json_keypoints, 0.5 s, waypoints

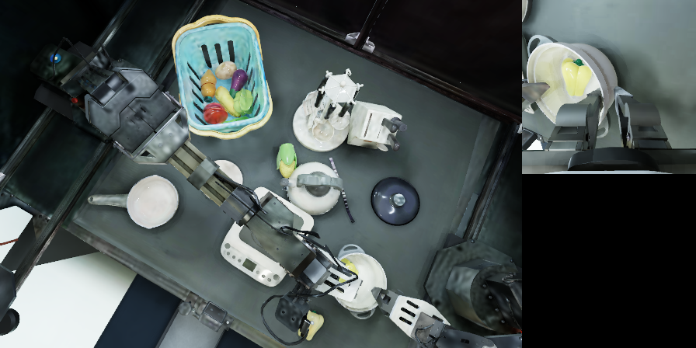R -102 -278 48, 0 44 -90, -1 -90 -44, 11. L -107 -169 57, 1 -46 -89, -1 -89 46, 10. Camera -117 0 707, 18 9 -98, 47 -88 1
{"right": {"points": [-102.6, -331.1, 155.2, -102.2, -264.0, 54.5, -102.6, -291.4, 41.0]}, "left": {"points": [-107.8, -114.6, 163.9, -107.1, -182.9, 64.0, -106.8, -155.8, 50.2]}}

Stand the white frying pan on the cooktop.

{"right": {"points": [-103.9, -331.8, 153.9, -103.7, -248.3, 61.6, -103.8, -307.7, 31.8]}, "left": {"points": [-103.5, -114.4, 163.9, -102.5, -198.4, 72.1, -102.5, -140.0, 42.1]}}
